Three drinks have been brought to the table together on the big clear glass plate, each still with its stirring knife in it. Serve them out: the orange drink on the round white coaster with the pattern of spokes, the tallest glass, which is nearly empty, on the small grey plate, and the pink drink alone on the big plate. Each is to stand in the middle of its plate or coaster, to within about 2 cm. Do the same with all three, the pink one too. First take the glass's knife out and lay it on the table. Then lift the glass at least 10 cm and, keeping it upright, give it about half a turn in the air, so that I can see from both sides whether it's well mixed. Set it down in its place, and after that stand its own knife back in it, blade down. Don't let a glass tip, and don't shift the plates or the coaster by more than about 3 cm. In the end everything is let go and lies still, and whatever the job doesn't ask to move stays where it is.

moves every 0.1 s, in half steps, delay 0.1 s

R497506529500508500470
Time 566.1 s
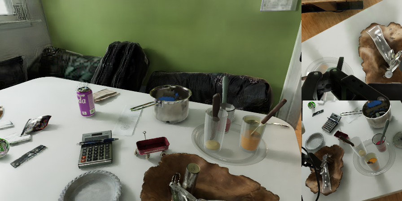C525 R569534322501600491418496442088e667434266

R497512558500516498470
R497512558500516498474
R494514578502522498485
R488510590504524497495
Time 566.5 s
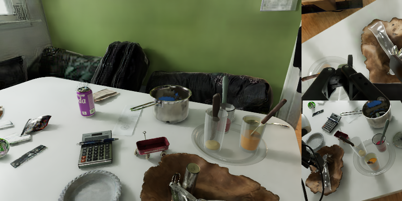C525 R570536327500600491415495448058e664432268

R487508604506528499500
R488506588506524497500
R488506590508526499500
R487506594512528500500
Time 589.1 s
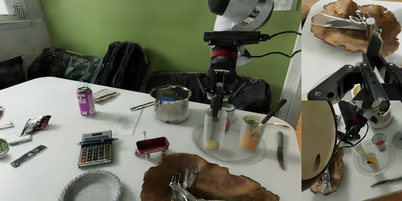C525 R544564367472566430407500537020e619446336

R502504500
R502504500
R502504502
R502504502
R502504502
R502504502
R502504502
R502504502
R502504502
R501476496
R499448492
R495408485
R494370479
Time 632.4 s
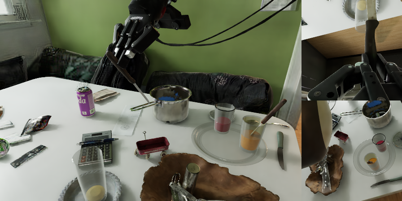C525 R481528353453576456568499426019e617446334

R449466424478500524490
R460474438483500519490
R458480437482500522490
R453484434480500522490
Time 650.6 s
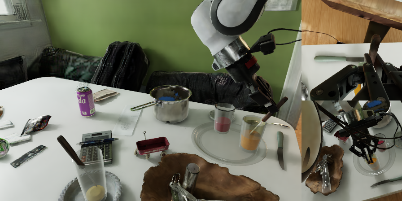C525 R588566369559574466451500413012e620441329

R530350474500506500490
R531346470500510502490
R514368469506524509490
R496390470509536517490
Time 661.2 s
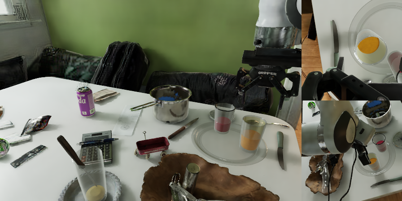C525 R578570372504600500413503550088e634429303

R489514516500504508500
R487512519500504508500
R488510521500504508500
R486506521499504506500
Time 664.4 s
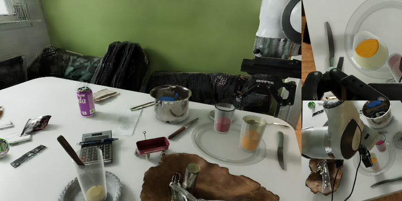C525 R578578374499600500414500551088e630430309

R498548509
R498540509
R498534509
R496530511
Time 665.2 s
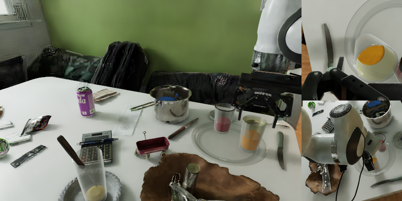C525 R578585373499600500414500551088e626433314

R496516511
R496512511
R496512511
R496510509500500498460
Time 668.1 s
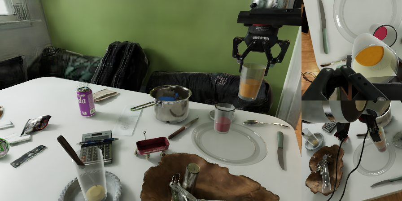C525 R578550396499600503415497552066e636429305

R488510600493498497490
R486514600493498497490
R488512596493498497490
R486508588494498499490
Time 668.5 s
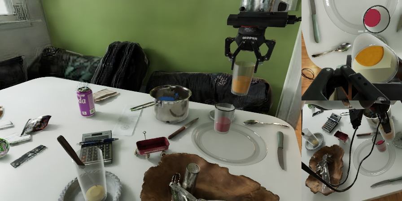C525 R578553410500600503415499552066e630432315

R486502576494498499490
R487498561492498501490
R487494549492498501490
R488490535492498501490
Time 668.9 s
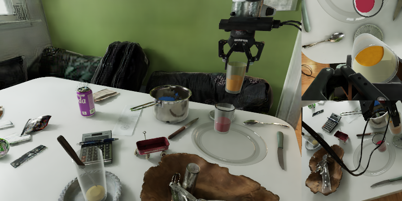C525 R577556420501600503414500552066e626436323

R489486527493498503490
R490484520493498503490
R491484518493498503490
R491484516493498503490
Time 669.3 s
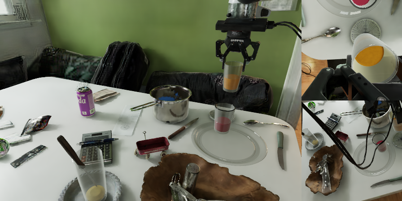C525 R576556425502600503414500551066e624438326

R491484516493500503490
R491486516493500503490
R492486512493500503490
R491484506491474504490
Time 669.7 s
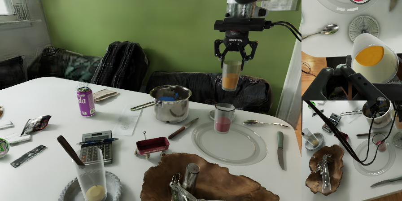C525 R576557427502600503414500552066e623439328

R492484501491448504490
R491482498491408504490
R491482496491376504490
R491482494490356502490
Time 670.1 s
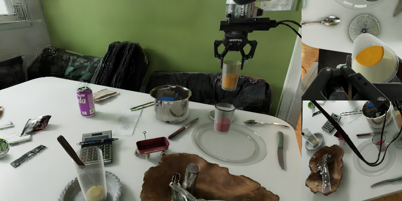C525 R576557428502600503401502516066e624440329

R491482494492352501490
R493482495492388501490
R493482497494384501490
R495482497494372501490
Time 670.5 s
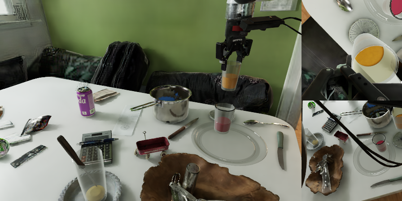C525 R576557428501600502412502453066e625440330

R495482497494354501490
R496482499496350499490
R496480499496386499490
R496480499496384499490
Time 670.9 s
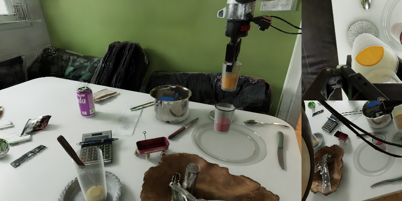C525 R576557428501600502462502407066e626440331

R496480499496372501490
R496480499496354501490
R498480500496344499490
R498480500496352499490
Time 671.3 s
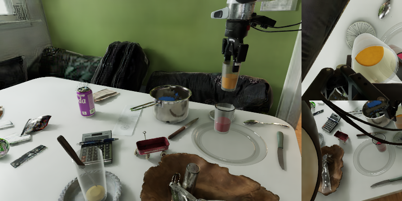C525 R576557428501600502528502404066e627440332

R496480501496362499490
R494480501494390501490
R494480501494412501490
R494480501496444501490
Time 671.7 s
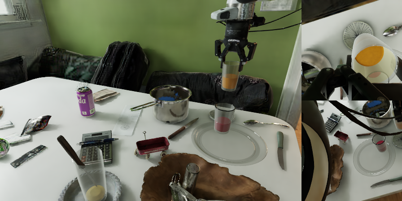C525 R576557427501600501578500438066e629440332

R494480501496468501490
R494478499496484501490
R494478499496492501490
R496478499496496501490
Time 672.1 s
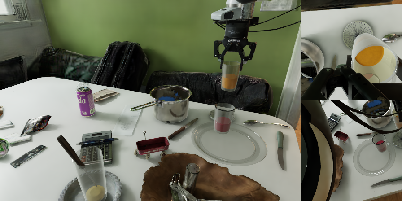C525 R576557428501600502585500448066e629440333

R496478501
R496482501
R498486500
R500494498
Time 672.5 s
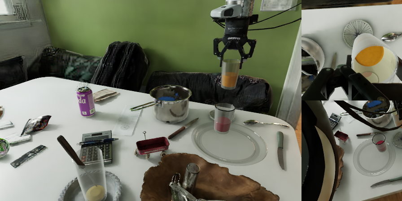C525 R575555428501600500586499449066e629440333

hold
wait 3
R496528501
R493554503
R489582506
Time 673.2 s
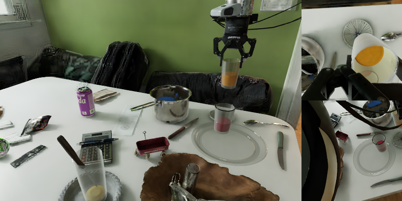C525 R575556427501600499586499449066e629441334

R484600511
R486586513
R488586510
R490578510
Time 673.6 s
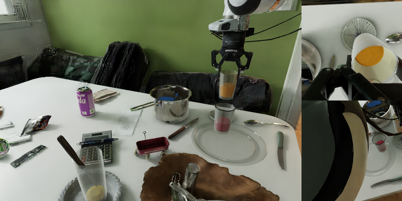C525 R574569428500600497586498450066e628445340

R490558512506502501490
R492556510506504499490
R496550511506504499490
R496546511506504499490
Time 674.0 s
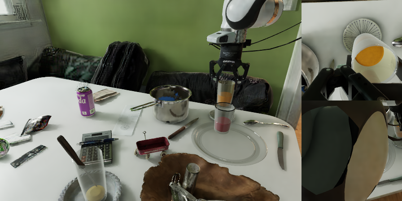C525 R573578428499600497587499450066e627449344

R498538511506504499490
R498534511507504497490
R498530511507504497490
R498528511507504497490
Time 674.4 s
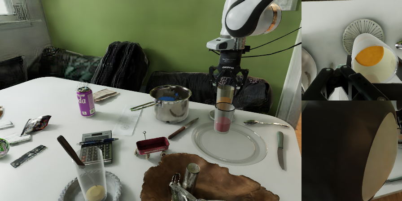C525 R574583428499600496587499451066e627451346

R496526511506504499490
R498522511506504499490
R498520513507504497490
R498518513507504497490
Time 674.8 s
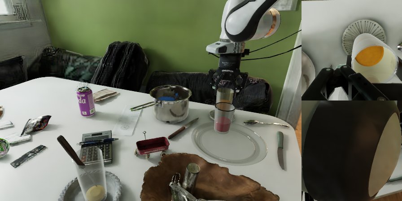C525 R574586427499600496587499451066e627452347

R498516513507504497490
R496512511506504499490
R496512511506506499490
R496508513506506499490
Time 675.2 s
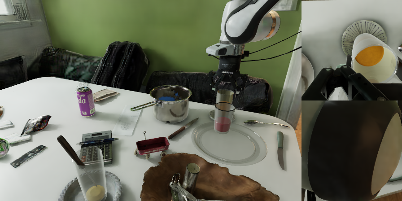C525 R574587427499600497587499451066e626453348

R496508511506504499490
R496508511506504497522
R498508511506504497522
R498508509506504497522
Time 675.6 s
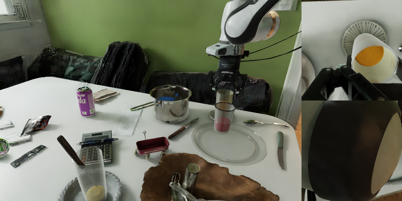C525 R573587428499600498587500450074e626453348

R499508504504502499514
R500508502502502500505
R502506500
R504504499
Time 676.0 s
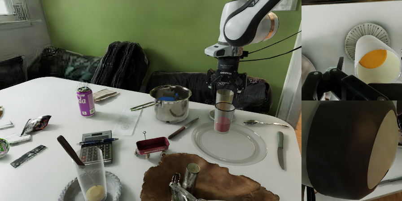C525 R573588429500600499586500449088e625454348

hold
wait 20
R500474498
R500450498
R495422493
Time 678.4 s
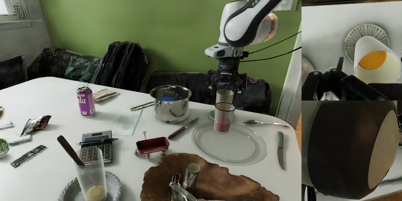C525 R573587430499600500586501449088e625453347

R493404483498502498500
R478412461499506496500
R463426442501510496500
R452444428501512496500
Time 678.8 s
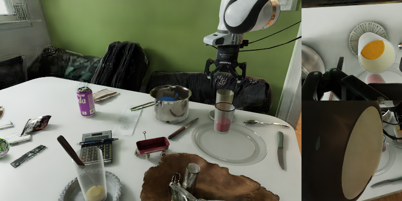C525 R569574428500600503585502448088e625448342

R442462421503512493500
R438474422504512491500
R437482426506512491500
R436492433506512491470
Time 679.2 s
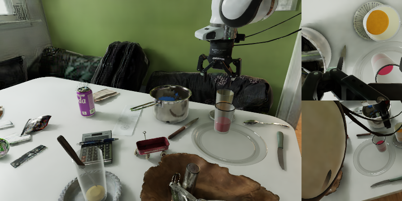C525 R558570417502600505583501444088e622444336

R436500439508512490470
R435504445508512490474
R434512451508514490485
R431520456508514490495
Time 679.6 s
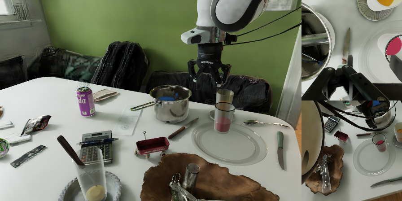C525 R547570407505599510580501440058e617444332

R429528460508514488500
R429540469508514488500
R424546476508514488500
R423550482508514488500
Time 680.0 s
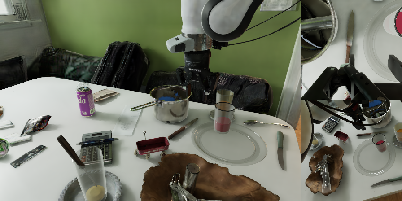C525 R536574399509599514576502435058e611446331

R424560488508514486500
R430564495508512486500
R437564500508512486500
R455550509506510489500
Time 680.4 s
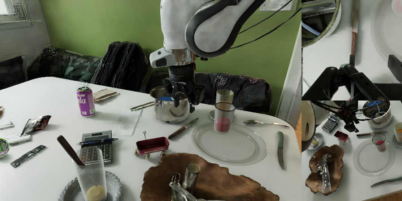C525 R526582393514598516573501432058e604452332

R466546517504508491500
R478542523505506493500
R482540524503506493500
R486538521503506493500
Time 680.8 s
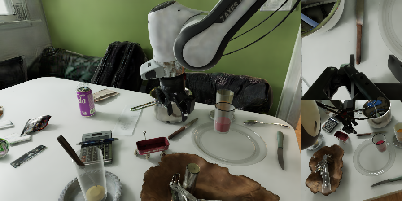C525 R522588393516597517571501430058e598458334

R485534519503504493500
R489530518503504493500
R493526518503502493500
R497524517503502495500
